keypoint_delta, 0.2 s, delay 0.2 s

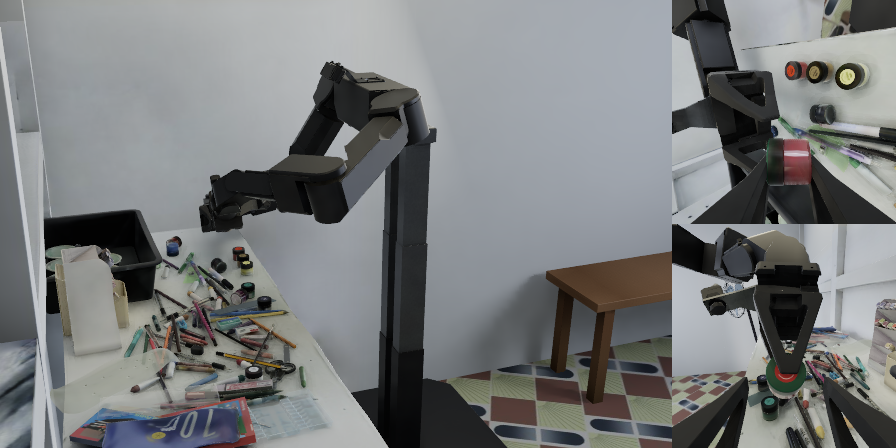R -281 656 1823, 25 -19 -95, -96 5 -26, 59. L -275 651 1789, -17 67 73, 23 74 -63, 29. Base. Camera 806, 0 34 94, 100 0 0

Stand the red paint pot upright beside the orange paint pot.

R502498492505499500496500498 L503498504498491506504507493 B500500500
